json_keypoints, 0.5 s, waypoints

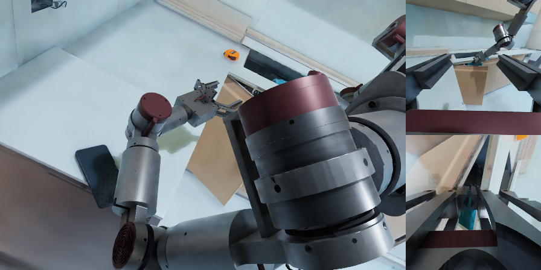R 327 -485 -45, 50 -61 -62, 39 -48 79, 4. L 318 -28 156, 0 -100 -2, -100 0 2, 81. Camera 42 669 621, 28 -69 -66, -70 -62 35
{"right": {"points": [267.4, -412.2, 29.6, 322.2, -479.7, -54.0, 331.6, -491.1, -35.1]}, "left": {"points": [317.7, 92.0, 158.9, 266.9, -27.9, 157.0, 368.2, -28.0, 155.1]}}

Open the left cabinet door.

{"right": {"points": [293.1, -440.7, 31.5, 322.4, -501.9, -68.0, 329.5, -516.1, -55.1]}, "left": {"points": [317.7, 92.0, 159.0, 266.3, -27.9, 157.0, 368.9, -28.0, 155.2]}}
